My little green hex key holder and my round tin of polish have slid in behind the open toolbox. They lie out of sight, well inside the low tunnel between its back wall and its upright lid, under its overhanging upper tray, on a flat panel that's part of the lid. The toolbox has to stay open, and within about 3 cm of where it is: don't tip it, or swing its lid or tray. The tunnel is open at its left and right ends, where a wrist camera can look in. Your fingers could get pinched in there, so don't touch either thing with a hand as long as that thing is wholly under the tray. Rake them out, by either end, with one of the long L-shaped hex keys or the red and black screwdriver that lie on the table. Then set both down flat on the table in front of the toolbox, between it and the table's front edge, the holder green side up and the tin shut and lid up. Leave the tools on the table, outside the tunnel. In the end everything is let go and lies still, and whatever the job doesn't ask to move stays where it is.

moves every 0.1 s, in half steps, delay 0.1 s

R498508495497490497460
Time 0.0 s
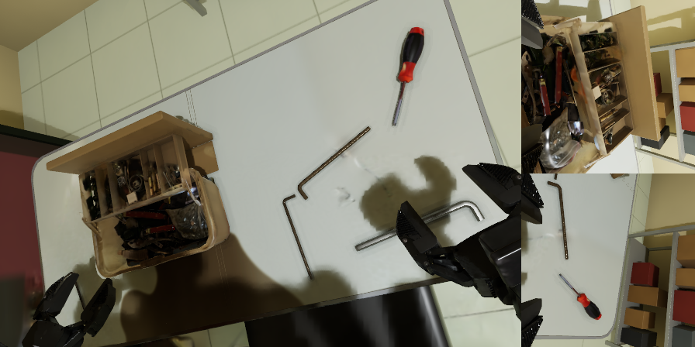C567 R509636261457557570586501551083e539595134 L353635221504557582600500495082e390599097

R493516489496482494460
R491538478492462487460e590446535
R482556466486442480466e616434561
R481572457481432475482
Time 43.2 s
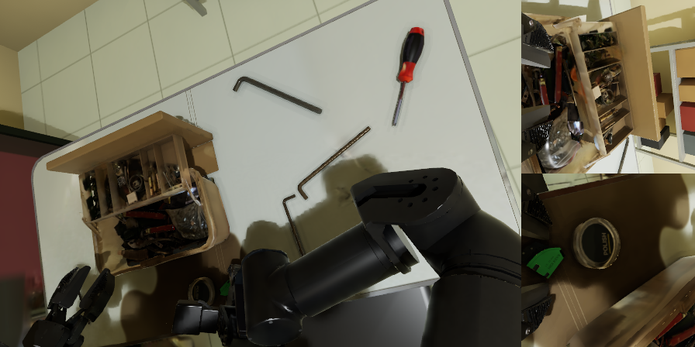C567 R405682206440579510516500599052e512608242 L353635221504557582600500496045e355556094

R496496505
R497498503
hold
hold
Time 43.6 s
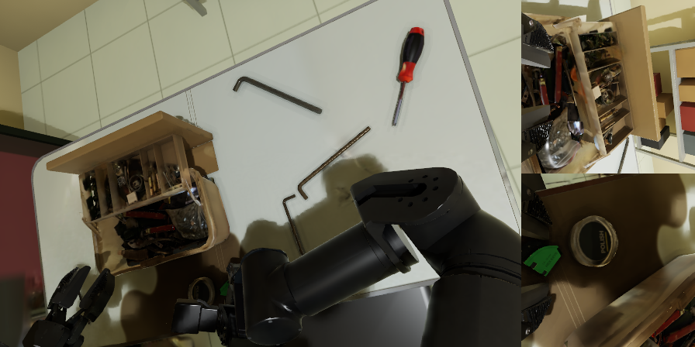C567 R405682207439579510516500599052e512607242 L353635221504557582600500496045e355556094

R500484500
R500468500
R518442502
R539424505
R565430508
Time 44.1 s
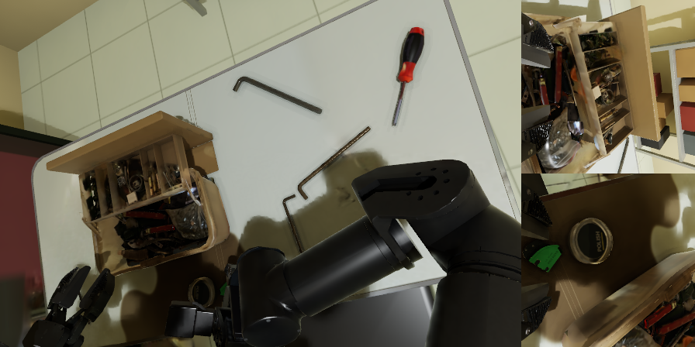C567 R409672208440579511517500599052e517603244 L353635221504557582600500496045e355556094

R584444508
R571466503
R546478497
R521490494
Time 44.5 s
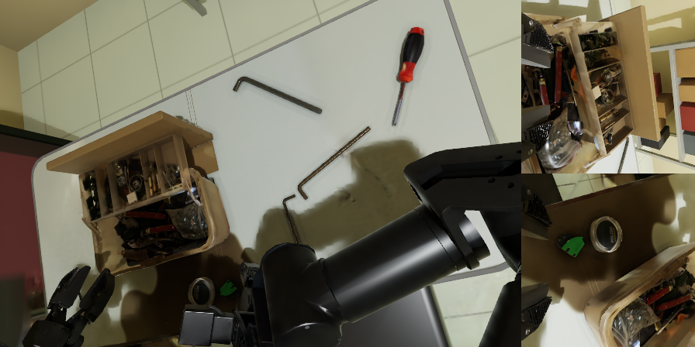C567 R423664210439579511517499599052e529597245 L353635221504557582600500496045e355556094

R508498494
R503500492
R502500494
R502500494
R502502494
R502502494
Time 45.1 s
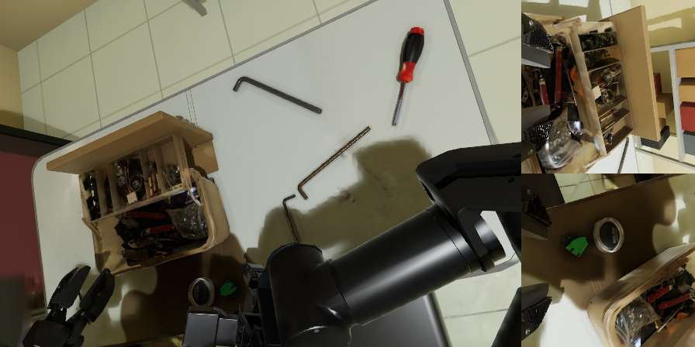C567 R424663210439579511516499599052e531596245 L353635221504557582600500496045e355556094

hold
hold
hold
hold
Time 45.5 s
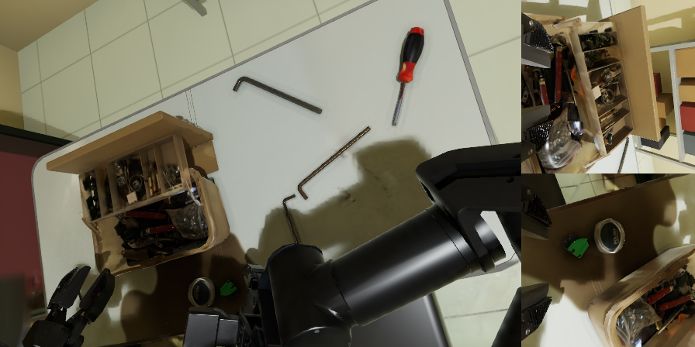C567 R424664209439579510516499599052e531596245 L353635221504557582600500496045e355556094

hold
hold
hold
hold
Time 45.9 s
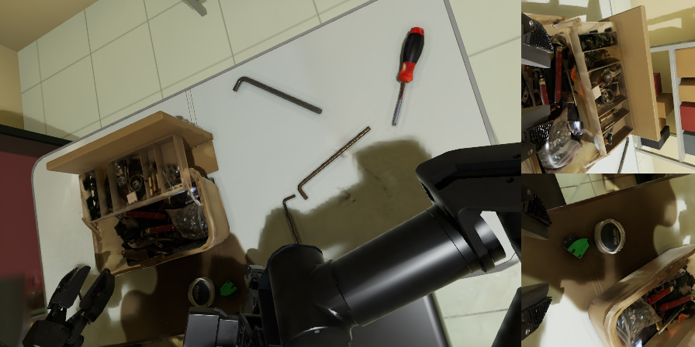C567 R424664209439579510516499599052e531596245 L353635221504557582600500496045e355556094

hold
hold
hold
hold
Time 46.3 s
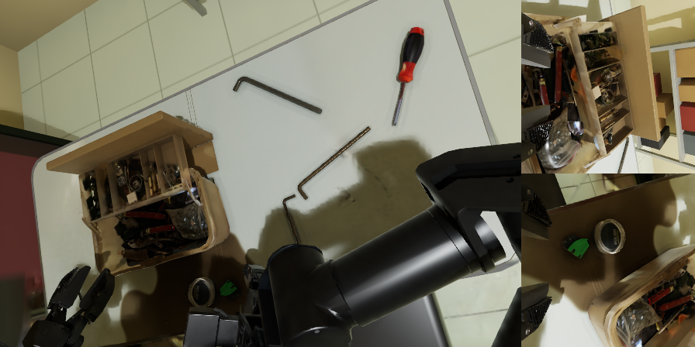C567 R424664209439579510516499599052e531596245 L353635221504557582600500496045e355556094

done
